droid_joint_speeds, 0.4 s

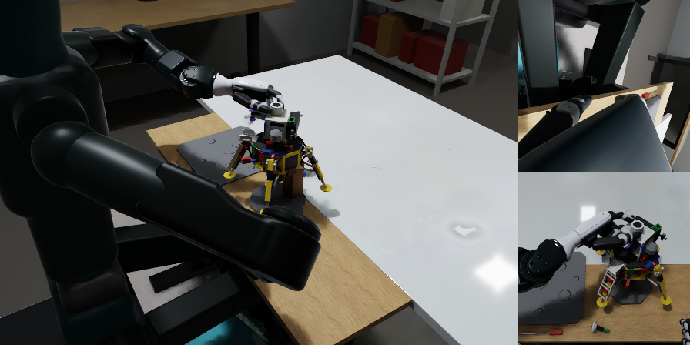R joints -59 -64 110 -17 -78 10 -42, 242 -125 82, -8 69 -71, -13 70 70, 28, tips -29 57 214, -22 101 208, -28 67 143, -46 80 131, -69 90 130. L joints -70 42 -80 -12 -51 6 36, 468 -47 284, 10 -99 -4, 99 10 -4, 28, tips 7 69 218, 1 117 214, 16 74 153, 34 84 140, 58 94 142. Camera -34 -789 747, 42 69 -58, 85 -52 -1

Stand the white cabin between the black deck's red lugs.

[0.00, 0.00, 0.00, 0.00, 0.00, 0.00, 0.00, 0.65, 0.000, 0.000, 0.000, 0.000, 0.000, 0.000, 0.000, 0.000, 0.000, 0.000, 0.000, 0.000, 0.000, 0.000, 0.000, -0.05, 0.01, -0.08, 0.00, -0.04, -0.06, 0.04, 1.00, 0.000, 0.000, 0.000, 0.000, 0.000, 0.000, 0.000, 0.000, 0.000, 0.000, 0.000, 0.000, 0.000, 0.000, 0.000]
